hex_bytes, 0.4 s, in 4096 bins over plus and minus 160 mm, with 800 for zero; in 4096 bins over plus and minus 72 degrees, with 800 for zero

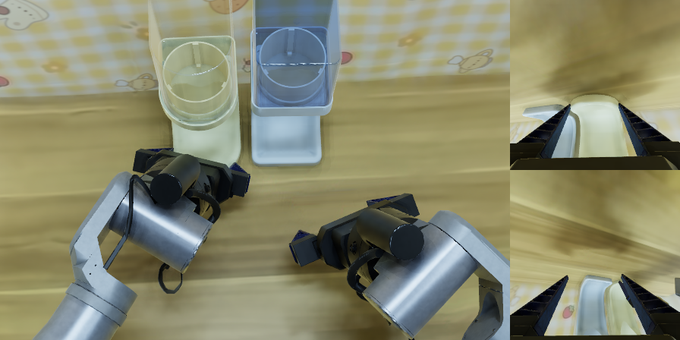R 113 958 234, -17 92 35, -91 -2 -40, 103. L -79 1007 337, 12 86 49, -97 0 24, 94. Camera 1022, 0 95 30, 100 0 0

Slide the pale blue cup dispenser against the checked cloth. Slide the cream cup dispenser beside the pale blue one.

8008008008008008000007A27C6844801800801390
